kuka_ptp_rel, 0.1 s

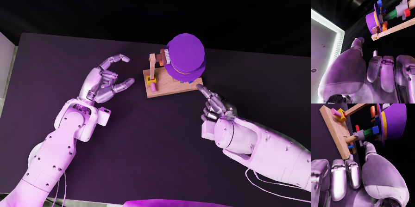R joints 84 -42 -21 96 41 -44 10, 520 -68 107, 57 79 -22, -15 36 92, 57, tips -54 -62 201, -50 -132 202, -24 -78 97, -4 -79 90, 16 -86 80. L joints 20 -40 62 88 -58 -6 15, 518 160 217, 33 -94 8, 93 31 -17, 58, tips -50 67 197, -49 136 198, -24 82 99, -5 83 92, 16 87 82. Camera 238 50 953, 26 3 -97, 11 -99 0

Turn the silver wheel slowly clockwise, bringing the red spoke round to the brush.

END
